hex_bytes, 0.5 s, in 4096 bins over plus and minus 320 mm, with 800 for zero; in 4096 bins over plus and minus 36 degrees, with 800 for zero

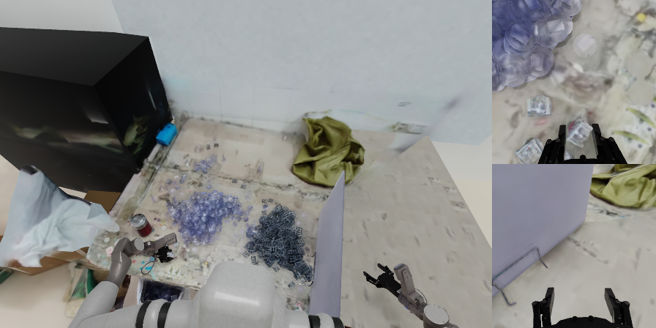R 557 1083 277, -33 56 76, 91 -3 42, 70. L -386 1271 399, 39 91 15, 35 0 -94, 35. Camera 1290, 1 78 62, 100 -1 0

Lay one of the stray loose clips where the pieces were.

8008008008008008000008317FC7928008008004D7
